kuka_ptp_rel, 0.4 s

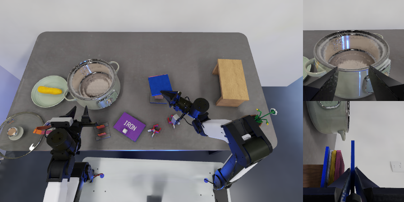R joints 25 103 34 71 -33 -91, 357 -29 156, 53 85 -1, 1 0 100, 5. L joints 1 18 20 -15 -1 0, 248 309 201, 96 4 -26, 4 -100 0, 41. Camera -2 10 855, 41 1 -91, 4 -100 0

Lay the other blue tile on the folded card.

R: PTP_REL {A1 -0.32, A2 4.22, A3 -1.04, A4 5.17, A5 0.06, A6 0.01}
R: GRIP(0.0)
L: GRIP(41.6)
